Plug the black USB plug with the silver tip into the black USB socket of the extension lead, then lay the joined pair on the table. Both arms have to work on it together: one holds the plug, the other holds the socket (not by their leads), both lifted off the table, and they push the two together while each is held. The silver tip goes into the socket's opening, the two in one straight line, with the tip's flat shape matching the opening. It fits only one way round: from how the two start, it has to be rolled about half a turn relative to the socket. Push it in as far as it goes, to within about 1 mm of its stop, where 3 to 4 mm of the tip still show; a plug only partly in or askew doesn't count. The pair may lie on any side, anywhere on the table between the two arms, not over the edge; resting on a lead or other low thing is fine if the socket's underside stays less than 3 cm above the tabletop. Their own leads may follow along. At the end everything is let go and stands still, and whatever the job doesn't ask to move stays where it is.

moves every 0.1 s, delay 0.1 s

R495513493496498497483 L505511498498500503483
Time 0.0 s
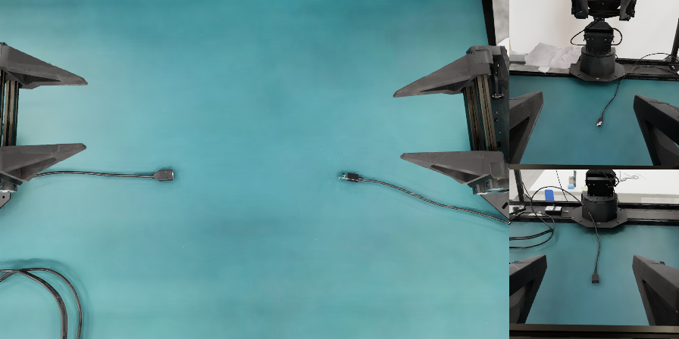C579 R538623286400505495495500600064 L453622287600499505505499400063

R491525485491496494483 L511523497497501506483
R489529482489495493490 L513527495497501508490
R491531480490496493500 L513529496497501508500
R493535481490498492500 L512532494496501509500
R494535481490498492500 L511532495496500509500
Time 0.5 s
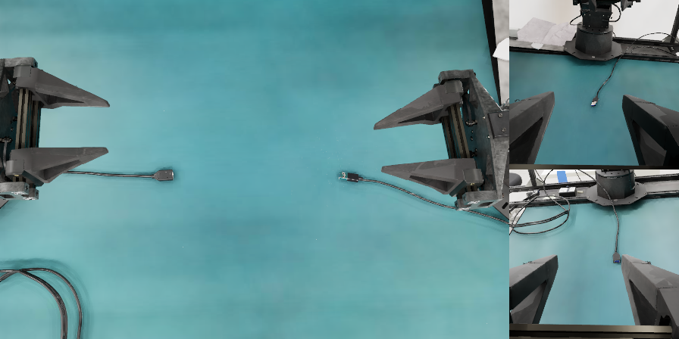C579 R534636280401514491493514599047 L457633286599510504504494400046

R497537484491499491500 L509533495497500509500
R499538488493501491500 L509534496498500509500
R500538488494501491500 L507534497499500509500
R503538490496502491500 L505535497499499509500
R506539493498503490500 L503536497498498509500
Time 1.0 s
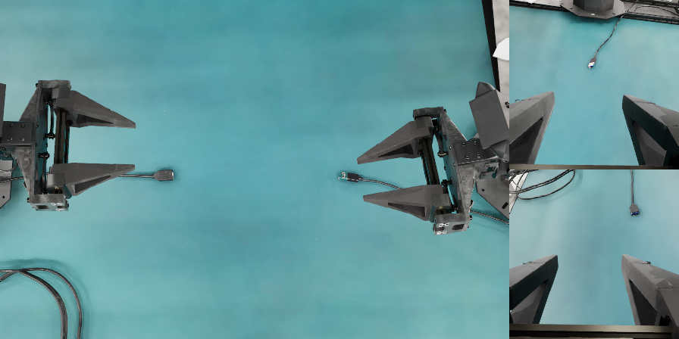C579 R533653275404528491498526597047 L461648284597525504506491401046

R508538494499503491500 L503535497499499509500
R511538499502504491500 L500535498500499509500
R514537502504505491500 L498537499501498510500
R515536504505505492500 L497535499501498509500
R517533508507505492500 L494536500502498510500
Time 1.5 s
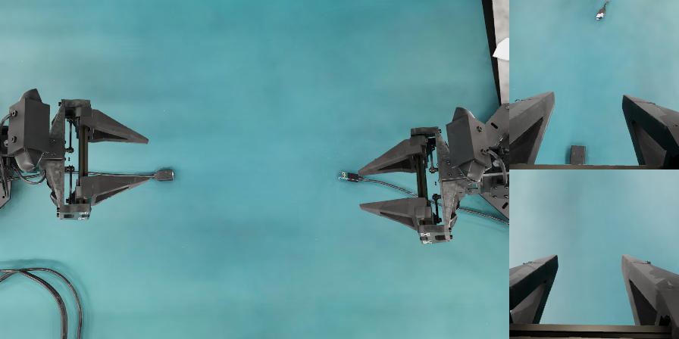C579 R538671275409542499510523597047 L461665283592539506511491401046

R517529511508506493500 L493533501502498509500
R517525511508505494500 L492529501503498508500
R513518508507503496500 L494521501502499506500
R511512509507502497500 L494517501502499504500
R511509508507502498500 L494515502502499504500
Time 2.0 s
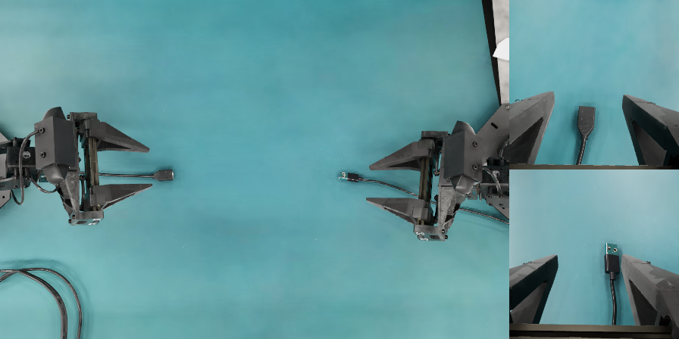C579 R543681280414549512520512597047 L459677284586550510514495401046

R510507507506501499500 L494513501502499504500
R509506506505500499500 L495511501502499503500
R508505506505500499500 L496508501502500502500
R507504505504501499500 L495508501
R508504505504500499500 L495508501502500502500
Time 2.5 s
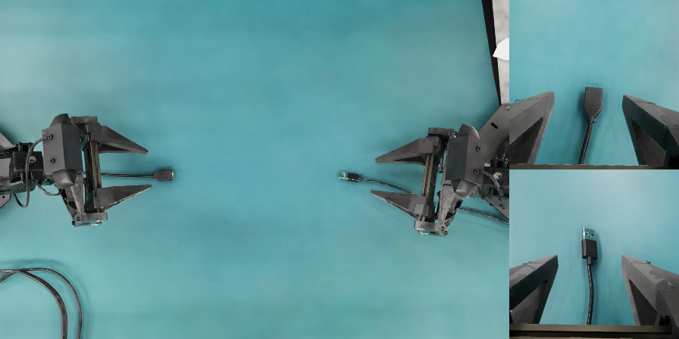C579 R546684283415550518523503597047 L458682285584553513516498401046

R507504505504500499500 L495507501501500502500
R506503505503500499500 L495506501
R504501502 L497503501
R503500501
R503499500 L498499501
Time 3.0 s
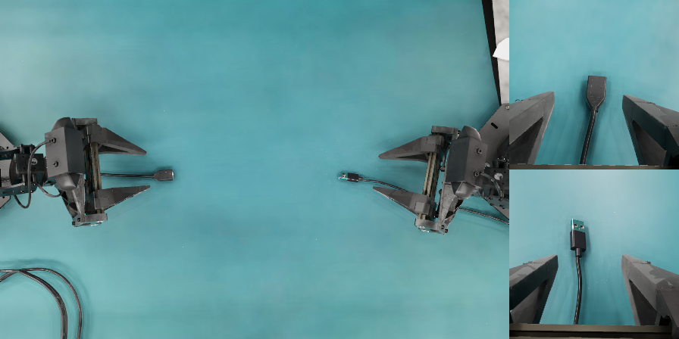C579 R547685285416551521524500597047 L457684285583555513516500401046

R503500500 L498499501
R503500499 L498499501
R503499500 L498499501
R503499500 L498499501
R502499499 L498499501
R503499500 L498499501
R502499499 L498499501
R502499500 L499499501
R502499499 L498499502
R503499500 L498499501
R492503499498497501500 L505503500500501500500
R483505498496495502500 L510506499500503500500
R485505502497497501500 L511505500500503500500
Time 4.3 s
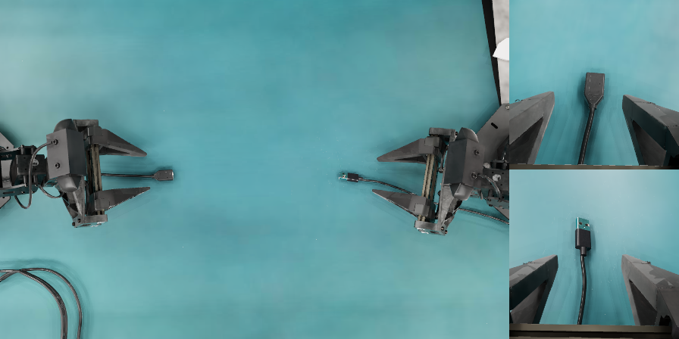C579 R545687284416551517521501598047 L458686284582556511513500401046

R486505499497497502492 L512504501500503499500
R487505495496495502492 L511504501500503498500
R488506497496496502495 L510504501500503498500
R491503499497498502500 L508502502
R493502498498498502500 L507502502
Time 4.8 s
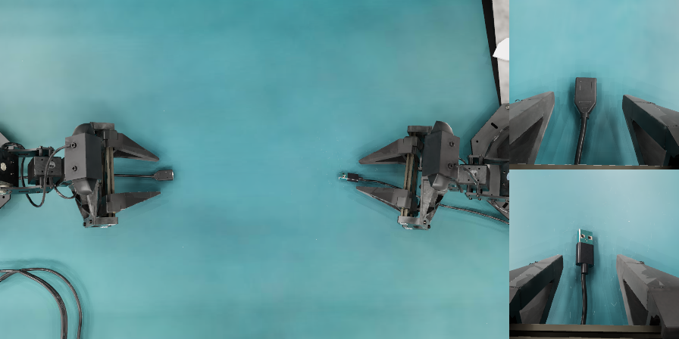C579 R540690284415552512518506598039 L461690283582556507508500400046

R494503497 L507502502
R494504499 L506503503
R495501499 L504502503
R498503500 L504500503
R500505500 L503502503
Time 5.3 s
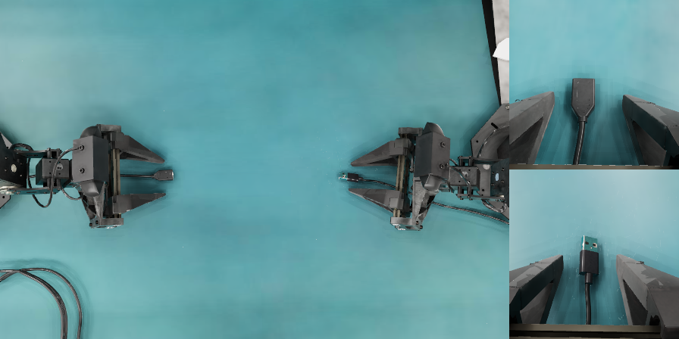C579 R538691284414550510516507598039 L462692283583555507508500400046

R501505500500500499462 L502502503500499499460
R502504500499500498462 L501501503500500500460
R502504497499499498476 L499501501499500501468
R503503495499498498488 L499501499499501501484
R503503494499498498488 L499501499499500501484
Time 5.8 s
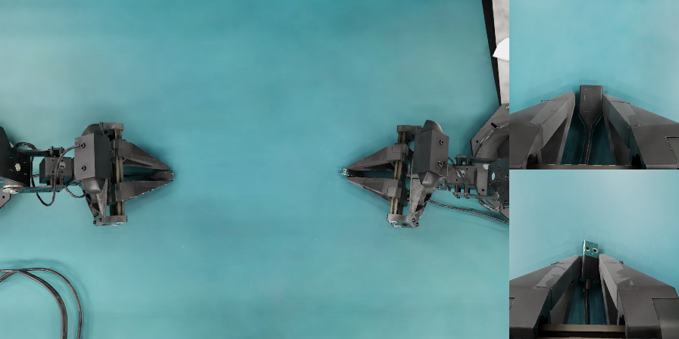C579 R537692285413549513518507598013 L463692284584554507508500400016

R503503495499498498488 L499501499500500501484
R502503495
R503503494499498498490
R503503495
R503504495499498498490 L498502499
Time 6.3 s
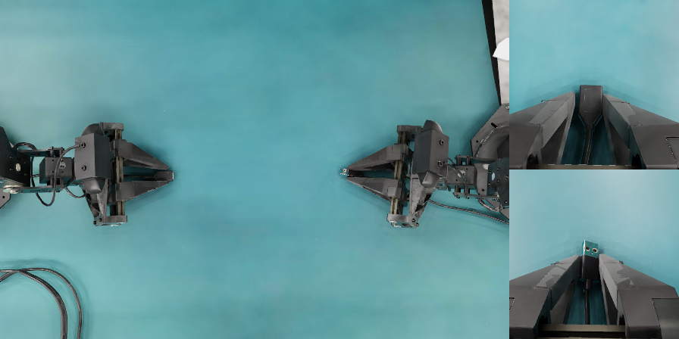C579 R537692285413548513518507598013 L463692284584554507509500400016

R502503494499498498490 L499501499
R503504495 L498501499
R503503495 L498502499
R504503495499498498490
R503504495499498498490
R503503494499497498490
R503504495499498498490
R503503495
R503503495 L499501499
R504504495499498498490
R502490495499498498490 L500487499
R501476496498498498490 L501474499501501501490
R497467496491498502490 L503466499509501500490
R494465499484499506490 L505464499516501500490
R491469503481500507490 L508465497519500499490
R490471502481499507490 L510467498518499499490
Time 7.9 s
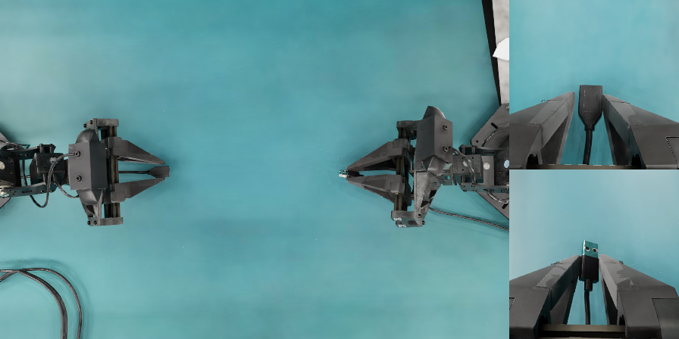C579 R535681284412547503516524596013 L464681284582555516505520402016

R488473501482498507490 L512469499517499498490
R485473500482498507490 L512470500517498498490
R480473499482498508490 L514471499518499498490
R478474499483497509490 L515471499518499498490
R476475499483497510490 L516474499519499498490
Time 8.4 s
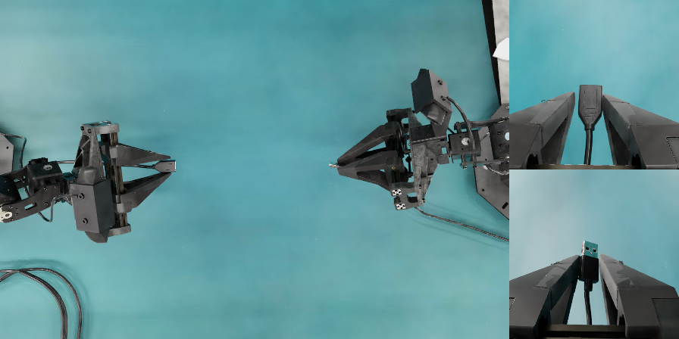C579 R528671285408538490513554583013 L468671284581549532504550414016

R476476499482498509490 L518475499519500497490
R475479499482498509490 L518478499520500498490
R474480499482498509490 L518479499520500498490
R474482499482499509490 L519481498520500498490
R475483500482499509490 L519482498520501498490
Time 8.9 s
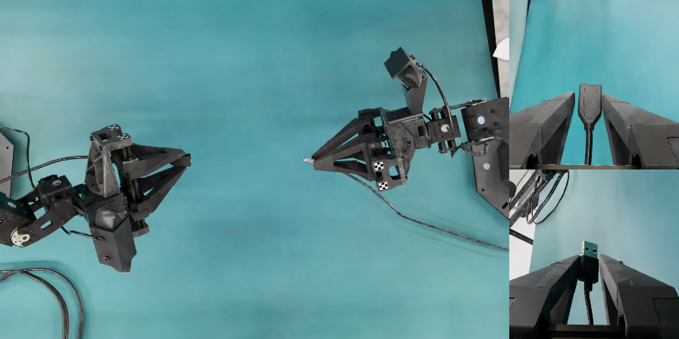C579 R518665285405524480506578563013 L475664284581536546503576435016

R475484500482499509490 L519484498520501499490
R475485500483499510490 L520484498520501498490
R483488500489499507490 L515488498512501498490
R485489500490499507490 L514488497511501497490
R485489500489500507490 L514489497512501498490
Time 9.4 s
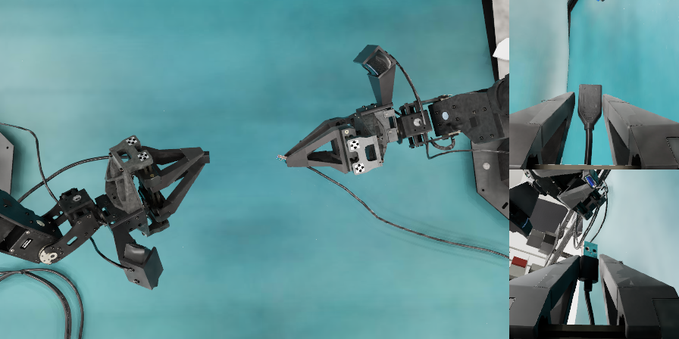C579 R509662285404510475499591542013 L481662284581525553501590457016

R485489500489500507490 L514489498513501498490
R490490500494499505490 L510490497507501497490
R492490499495499505490 L509490498505501497490
R492491499495500505490 L509491498505501498490
R491492499494500505490 L510490499506501497490
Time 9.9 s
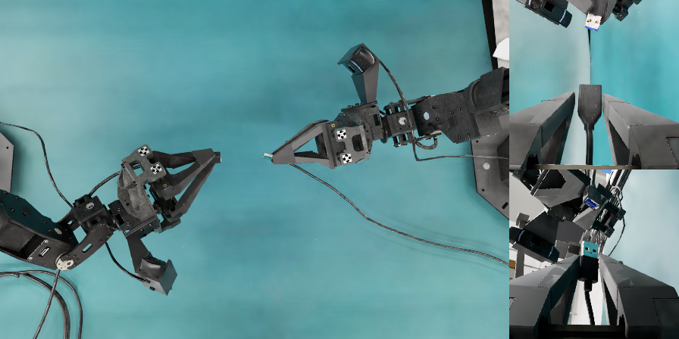C579 R505662286403502475495595530013 L485661284581517556500596470016

R491492499494500505490 L510490499506501497490
R490490497494499505490 L511490499506500497490
R493491496496499504490 L509490501505500497490
R496491496499499504490 L506491502502500497490
R498491495500499503490 L504490502
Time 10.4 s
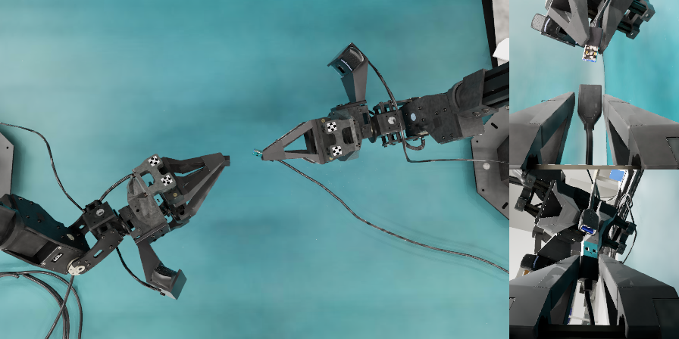C579 R502662286403498476492597523013 L488661283582512556499598479016

R499491495500499503490 L503490503
R499491495501498503490 L503491503
R499491495501498503490 L503491502
R499491496501499503490 L503492503
R499492497 L503491503
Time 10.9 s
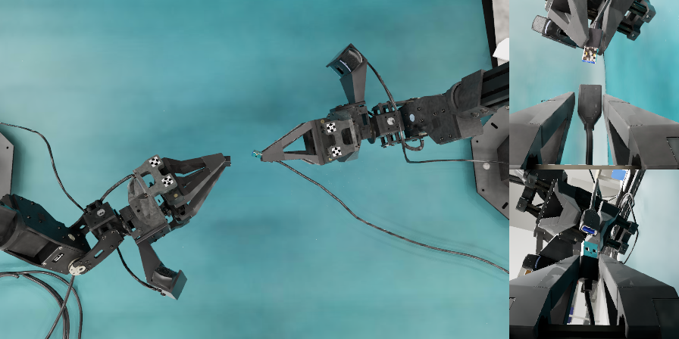C579 R502661286403498476492597523013 L488661283582512556500598479016

R499492496 L503491503
R499493497 L503491503
R499491496501499503490 L502491503
R499491496 L502490503
R499491496500499503490 L503491503
R499491496500499503490 L503491503
R499491496 L503490502
R499492496 L503491503
R499492496 L503491502
R499491496501499503490 L502491503
R499491495501498503490 L502491503
R500492496 L503490503
R499491496 L502491503
R499491497 L503491503
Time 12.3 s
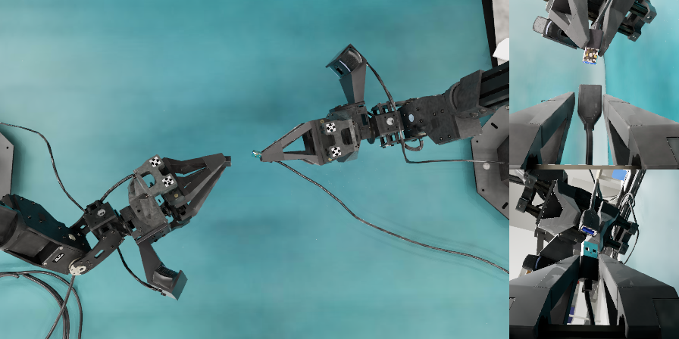C579 R502661286403497475491597522013 L488661283582512556500598479016

R499491498 L502491503
R500492497 L503491503
R495491496501499503490 L502490503499499497490
R492490495501499503490 L502491505499498497490
R490491494501498503490 L502491505498498497490
R493493495 L502491504498498497490
R494495495 L502490504498499497490
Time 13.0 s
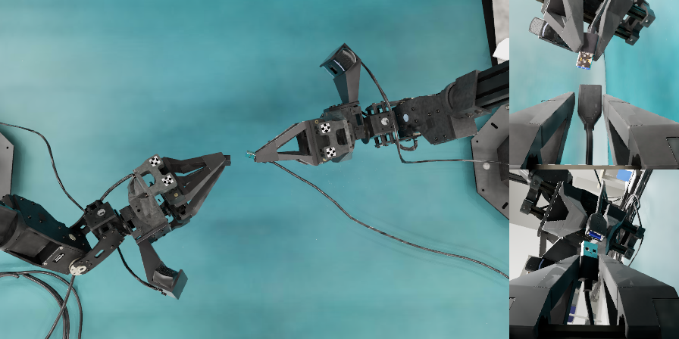C579 R499660285403495475489597523013 L488661283582512556500598479016

R493494495501498502490 L502490504499499497490
R492494493501497502490 L501491504498498497490
R492495494 L501491505498498497490
R495494495 L501491504498499496490
R498494495 L502489503499499496490
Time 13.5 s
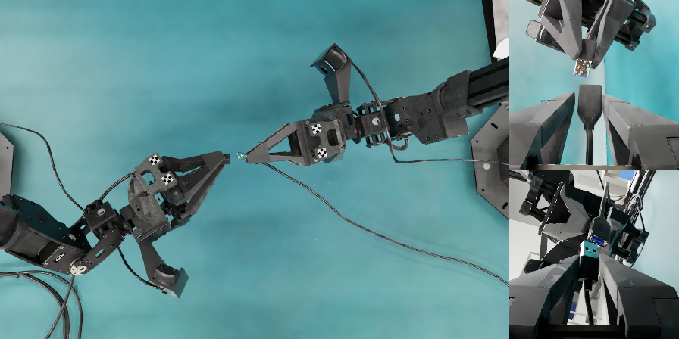C579 R496660285404495473488597523013 L487661283581513557500598478016

R499496495 L502490503499499496490
R499495496 L502491503499499497490
R499495496 L502491503498499497490
R499495497 L502491502498500497490
R499495496 L502492502499500497490
R500495496 L502492502498500497490
R500496497 L502492503498499497490
R500496496 L501492503499499497490
R500495497 L502492503498499497490
R500494497 L502491503498499497490
R500495496 L502492502498500497490
R499494496 L502492502498500497490
R500495496 L502493502
R500494496 L502491503499499497490
R500495496 L502492502
R500495497 L502493502
R500495497 L502492502498500497490
R500494497 L502492502498500497490
R500494496 L502491502498500497490
R497496495502499501490 L502492502498500497490
R495497494503498501490 L503491501497500496490
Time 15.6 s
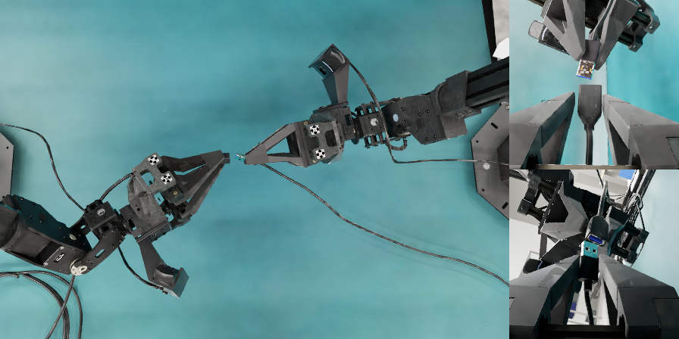C579 R496660285404495473489597523013 L487661284581512557501598479016

R494497494503498501490 L503491501497500496490
R495496495 L503492502497500497490
R496495496 L502492503498499497490
R496494494 L502491503498499497490
R497495494 L501491504498499497490
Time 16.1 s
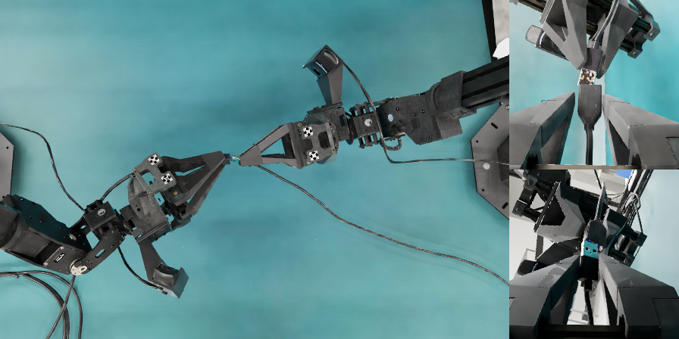C579 R494660284404496472489596525013 L487661284581512557501597478016

R497495494501498502490 L501491504498499497490
R497495493501497502490 L502489503499499496490
R497494493501498502490 L502488504499499496490
R497496495 L502488503499499496490
R497497494501498501490 L502487504499499495490
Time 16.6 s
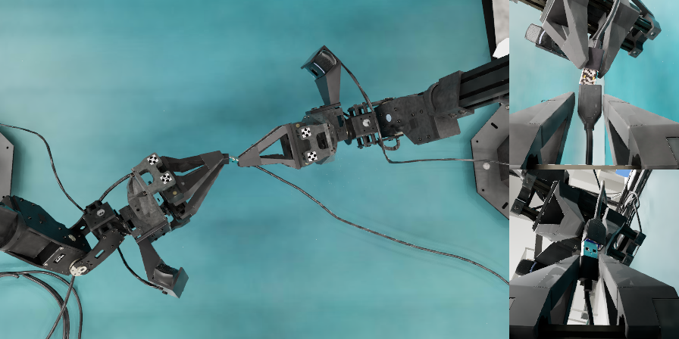C579 R494661284404497472489596525013 L487661284581513558501597477016

R497496494 L503486503500500495490
R498495493502498501490 L503486503499500495490
R500499490501496499490 L505490499499502497490
R503501485501494498490 L508493495498505499490
R504502483501492497490 L509496493498506500490
